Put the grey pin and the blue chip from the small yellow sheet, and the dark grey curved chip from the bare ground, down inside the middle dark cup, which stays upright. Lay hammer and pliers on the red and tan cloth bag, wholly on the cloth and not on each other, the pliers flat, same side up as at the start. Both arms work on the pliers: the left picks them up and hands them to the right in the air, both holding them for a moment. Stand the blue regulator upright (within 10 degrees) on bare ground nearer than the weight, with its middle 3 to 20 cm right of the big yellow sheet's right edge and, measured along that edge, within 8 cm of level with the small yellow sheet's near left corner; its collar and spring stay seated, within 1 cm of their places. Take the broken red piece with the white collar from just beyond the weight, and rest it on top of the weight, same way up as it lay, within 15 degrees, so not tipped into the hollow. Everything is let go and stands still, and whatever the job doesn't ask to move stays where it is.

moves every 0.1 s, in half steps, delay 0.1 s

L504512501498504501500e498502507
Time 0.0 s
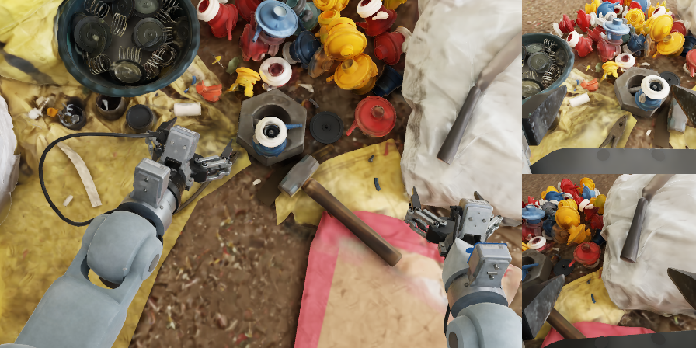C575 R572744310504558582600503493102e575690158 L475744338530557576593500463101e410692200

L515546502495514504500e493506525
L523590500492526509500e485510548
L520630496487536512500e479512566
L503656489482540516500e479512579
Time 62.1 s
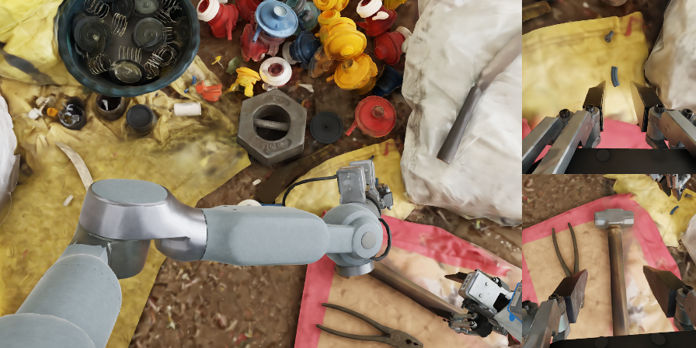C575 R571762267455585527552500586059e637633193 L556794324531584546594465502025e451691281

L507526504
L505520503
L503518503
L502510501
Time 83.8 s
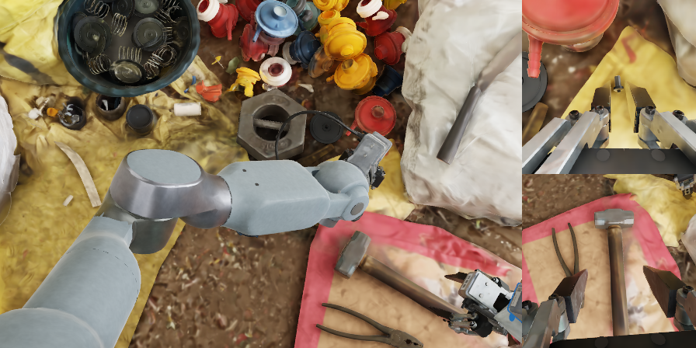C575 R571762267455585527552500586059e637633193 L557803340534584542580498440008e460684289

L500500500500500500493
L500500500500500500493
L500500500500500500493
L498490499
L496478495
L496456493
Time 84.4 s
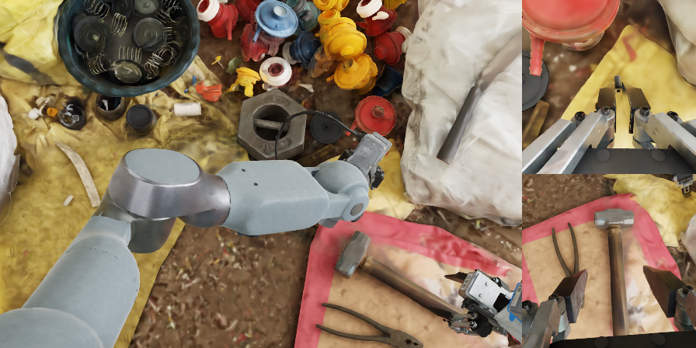C575 R571762267455585527552500586059e637633193 L556802339534584542580498440008e458684290

L497440490
L499430490
L501428487
L501426489
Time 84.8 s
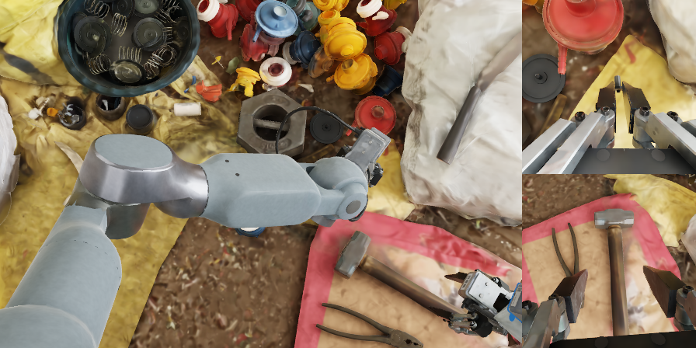C575 R571762267455585527552500586059e637633193 L553790338533584542580498440008e450680294

L500426492
L498428494
L496430495
L499444496
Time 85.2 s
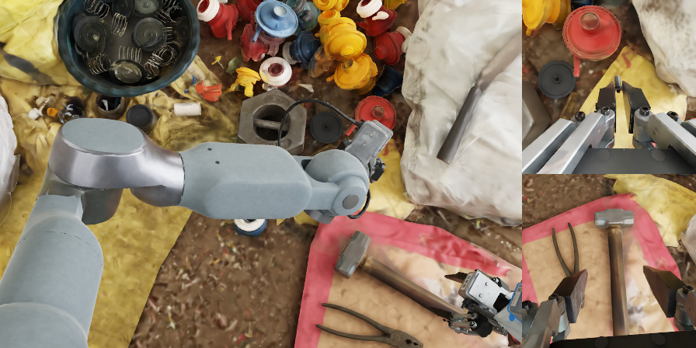C575 R571762267455585527552500586059e637633193 L551777337533584542580498440008e443677297

L501458498e480496502
L501478498e489502497
L501492498
hold
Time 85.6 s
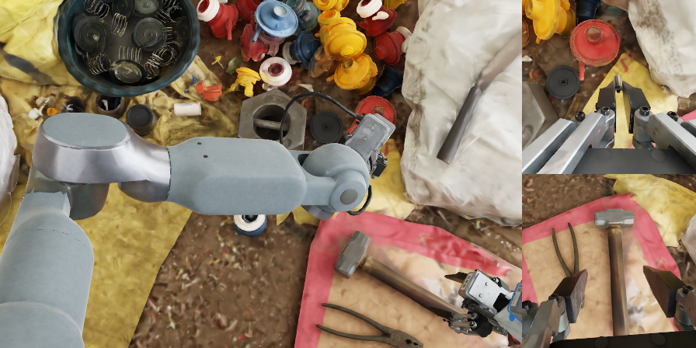C575 R571762267455585527552500586059e637633193 L551772336534584542580498440008e440676298

hold
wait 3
L487504506e492498500
L454520519500494500493e469494500
L403538540499488498493e441486498
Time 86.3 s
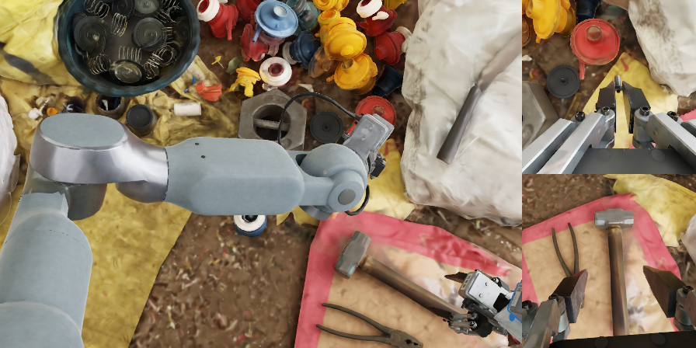C575 R571762267455585527552500586059e637633193 L548773338534584543580497441008e435675297

L353554552499482498493e412478496
L305560561502478499493e391468489
L275556558504478499493e379456482
L247546553506478498493e370446473
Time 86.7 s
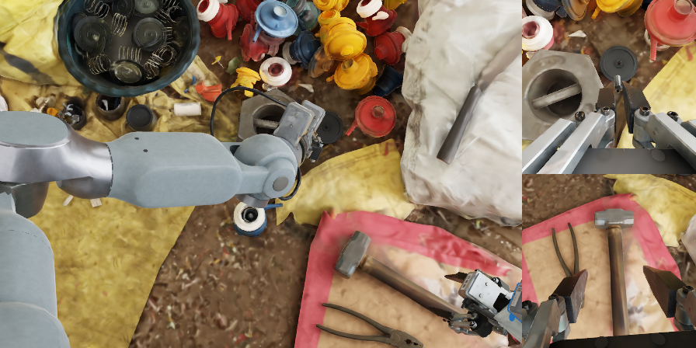C575 R571762267455585527552500586059e637633193 L512783350530582549588495453008e416668295

L228530544508478498493e368436460
L224510530510478499493e376430452
L232494514511480501493e389426444
L252478498510482499493e402426440
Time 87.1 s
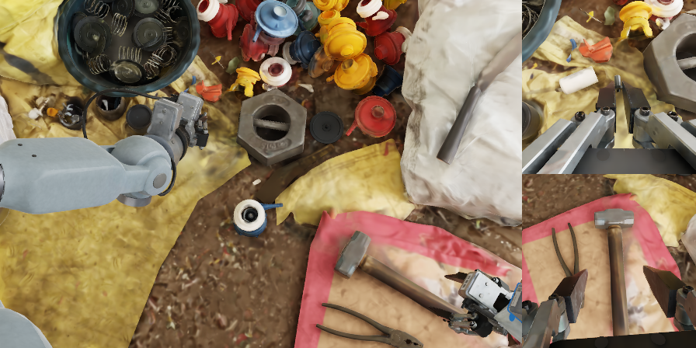C575 R571762267455585527552500586059e637633193 L457785359523577559594497467008e392655286

L280468486511484501493e419430442
L317464479511488501493e437440447
L371470478506492500493e457454458
L423482484504496501493e476472476
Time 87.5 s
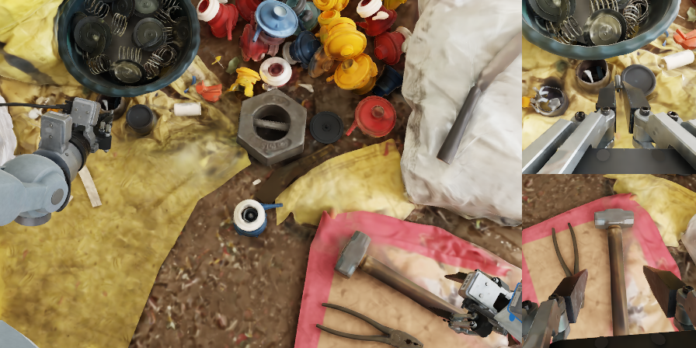C575 R571762267455585527552500586059e637633193 L418778356517573566597499476008e378644277

L475492493e491490492
hold
hold
hold
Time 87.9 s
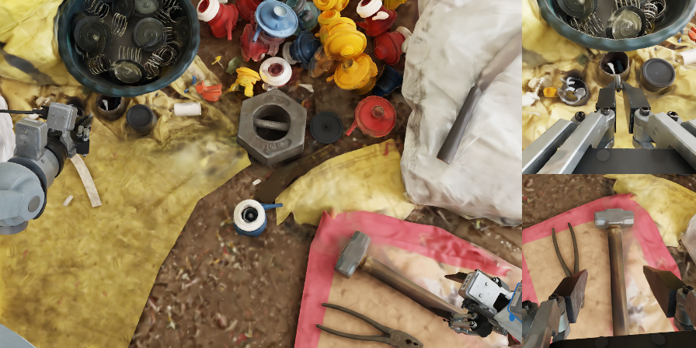C575 R571762267455585527552500586059e637633193 L415778355517572567597500476008e376642275

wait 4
L502510508
L505518517
L505534532
L504544543
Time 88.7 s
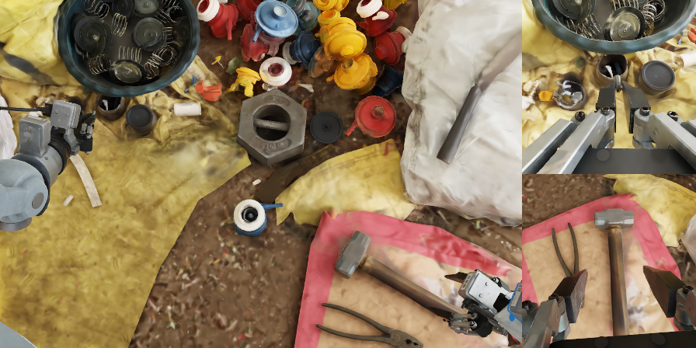C575 R571762267455585527552500586059e637633193 L417781358518572567597499476008e379645277

L504544543
L499540540
L497534534
L498530530
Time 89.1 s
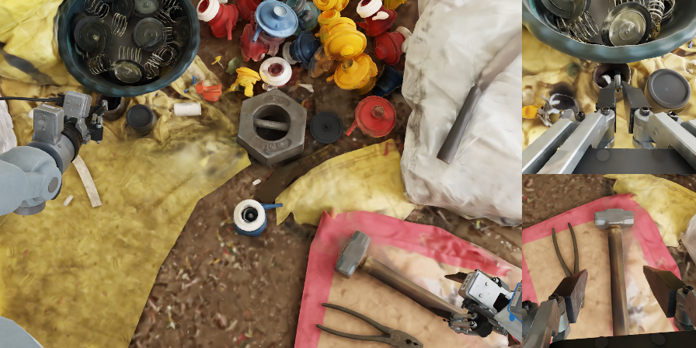C575 R571762267455585527552500586059e637633193 L419788366518572567597499475008e385652281

L497518518
L498516513
L498518515
L502518516
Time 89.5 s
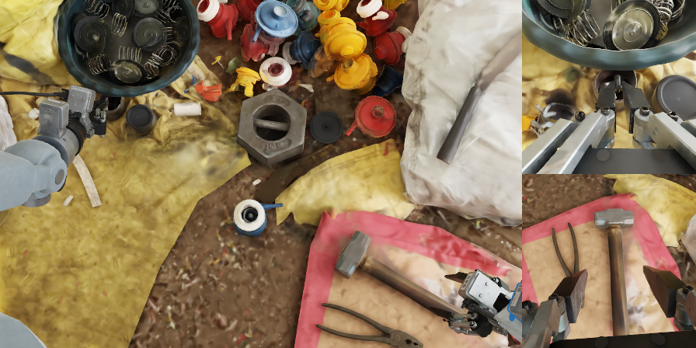C575 R571762267455585527552500586059e637633193 L419792369518572567597499475008e388655283

L497510511
L495512505
L497516503
L501516502
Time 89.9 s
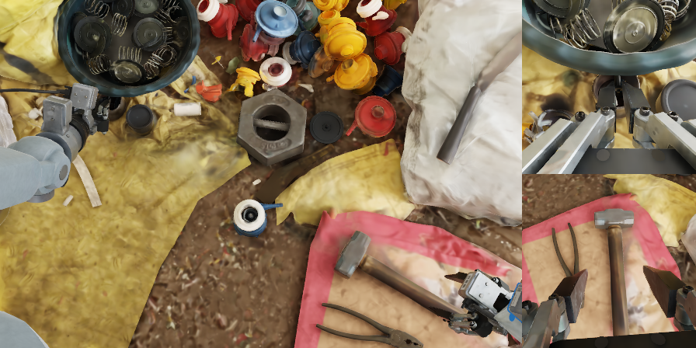C575 R571762267455585527552500586059e637633193 L420795371517572567597499475008e391658284

L497514503
L497514503
L496514501
L498508501500498500514
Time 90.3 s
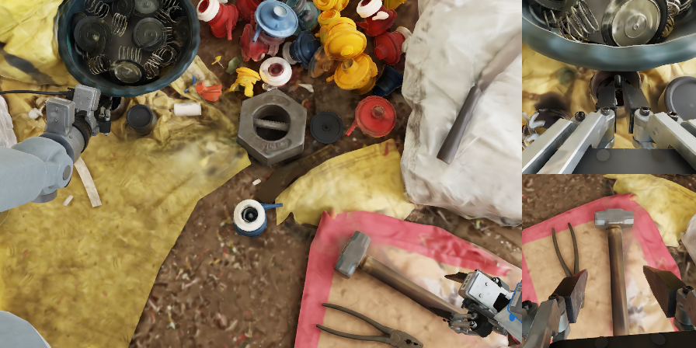C575 R571762267455585527552500586059e637633193 L419797371517572567597499476009e392660284

L496502501500498500510
L498500501500500500507
hold
hold
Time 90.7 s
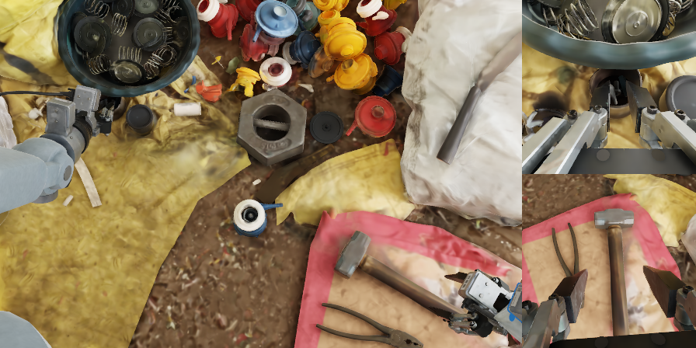C575 R571762267455585527552500586059e637633193 L419797371517572567597499476017e392660284

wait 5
L498490492
L496480485
L494464471
L497452461
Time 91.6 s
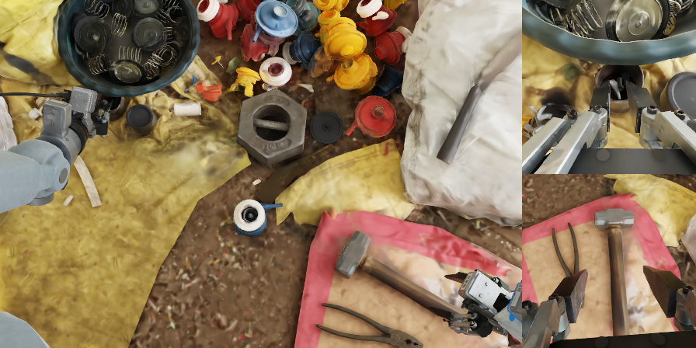C575 R571762267455585527552500586059e637633193 L417793369517572567597500476017e388656282

L498444457
L503440460
L504436463499500498540
L505434467499500498540
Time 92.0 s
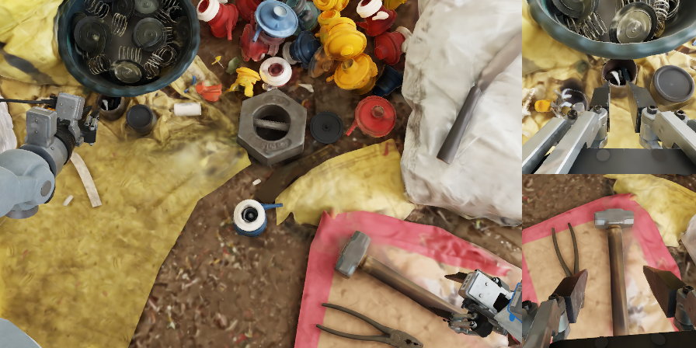C575 R571762267455585527552500586059e637633193 L415780360516572567597500476036e379644277

L504434470499500498540
L504434472499500498533
L504450478499500498521
L506462484499500498511
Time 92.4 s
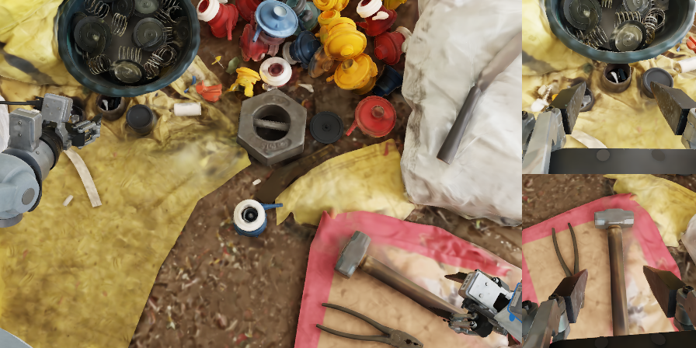C575 R571762267455585527552500586059e637633193 L414770356516572567597500477075e373637272

L506482490
L503492497
L504498499
hold
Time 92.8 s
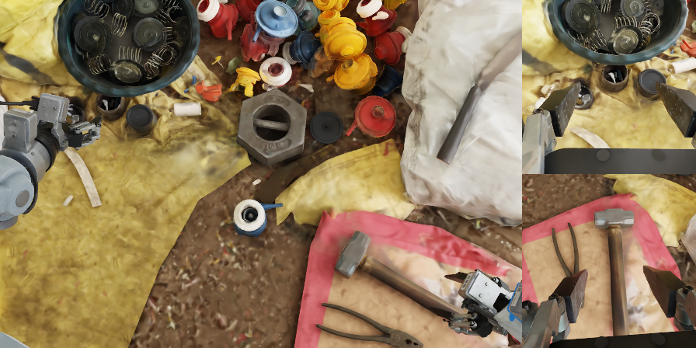C575 R571762267455585527552500586059e637633193 L415767355517572567597500476077e372634270

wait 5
L510504507e504506507
L541516528494500502500e518520528
L589526556490500501500e541538555
L638522584488500501500e564552578
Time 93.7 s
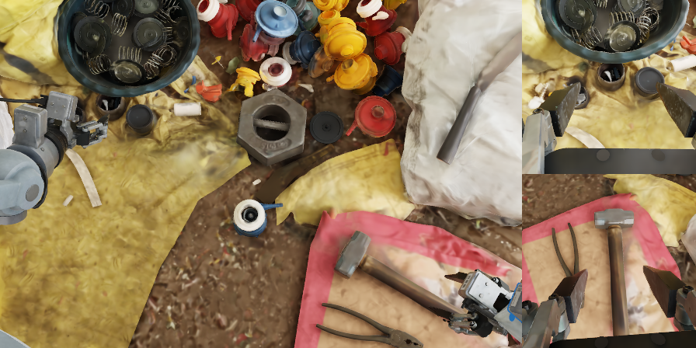C575 R571762267455585527552500586059e637633193 L426772360515577562597500477077e379640278

L673516590486502502500e584556592
L706502587484506502500e605552599
L722486572482508503500e619544597
L727468554482512503500e627532589
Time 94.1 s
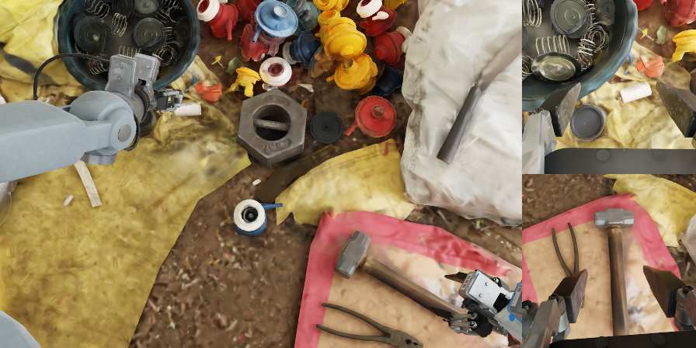C575 R571762267455585527552500586059e637633193 L461774373514585551597499474077e395647293

L715456533485514504500e625520575
L685452516487514506500e612512558
L647458504490512503500e591506541
L586470503494508502500e554500522
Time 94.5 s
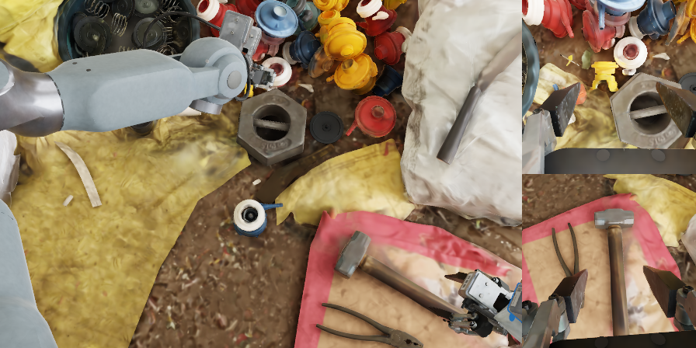C575 R571762267455585527552500586059e637633193 L500766375516590540593499464077e416651305

L530488504e521500509
L504498505
hold
hold
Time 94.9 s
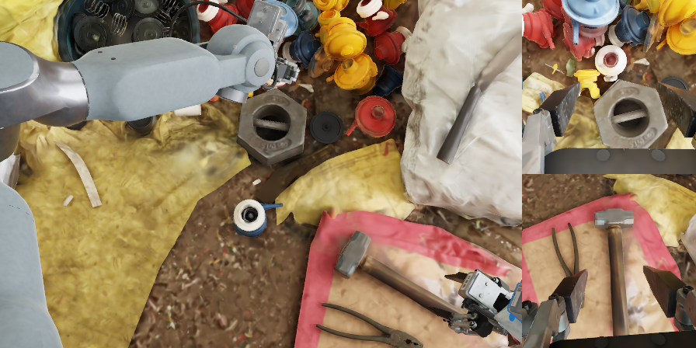C575 R571762267455585527552500586059e637633193 L503765375516591539593500463077e421652308

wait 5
L501512504
L502524508
L502544516
L500558521500498500500
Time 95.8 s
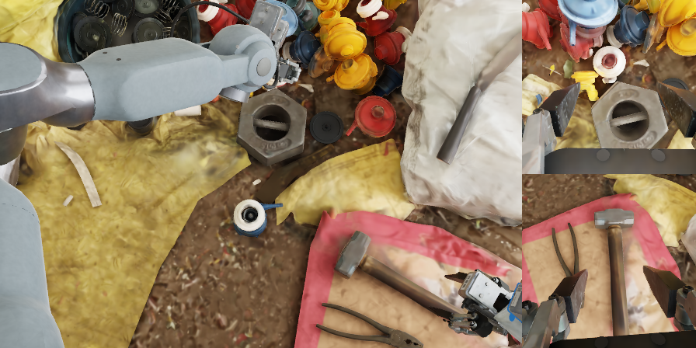C575 R571762267455585527552500586059e637633193 L505770377517591539593499462077e426655308

L497566526
L494568529501496502500
L496568528
L496568528
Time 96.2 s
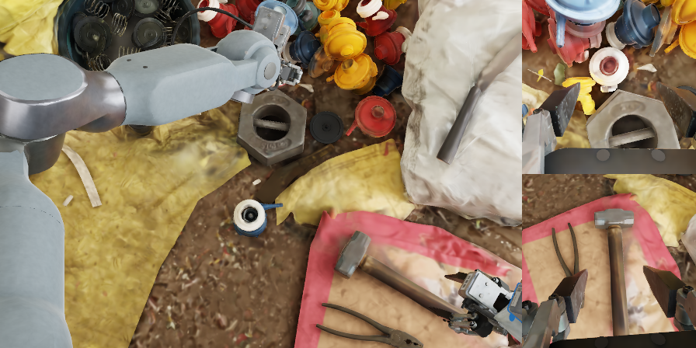C575 R571762267455585527552500586059e637633193 L507783382517591539593498463077e435661306

L494566529502496501500
L489558528
L488540518
L490530517
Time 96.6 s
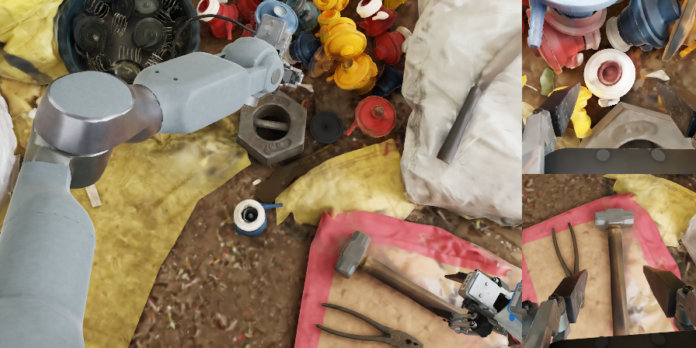C575 R571762267455585527552500586059e637633193 L507793385516590539594499465077e445667305

L495528518
L496520509
L490518509
L494518510
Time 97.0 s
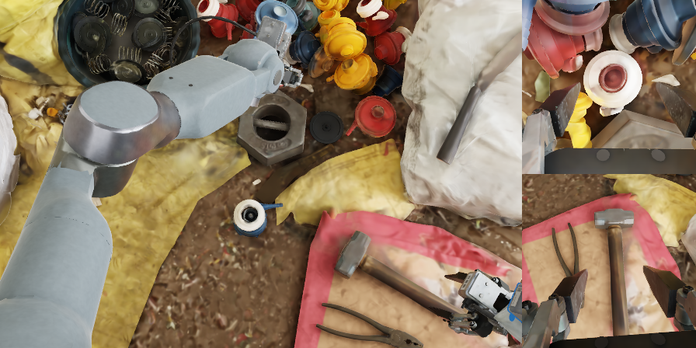C575 R571762267455585527552500586059e637633193 L507797388516590540594499465077e452670302

L498518509
L496514507
L492512509
L496514507
